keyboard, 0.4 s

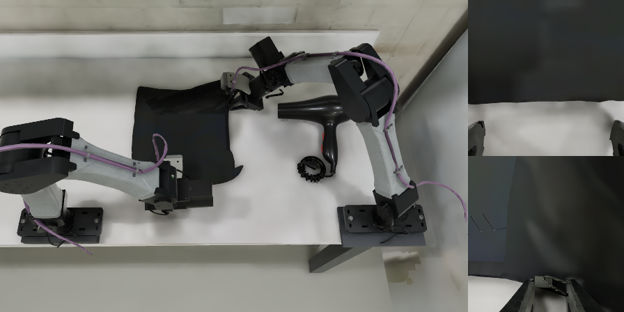R 14 927 581, -69 72 -6, -7 2 100, 19. L -138 925 302, -5 94 34, 100 3 7, 80. Camera 942, 2 91 41, 100 -2 0

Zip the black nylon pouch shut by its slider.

R> s33 x17
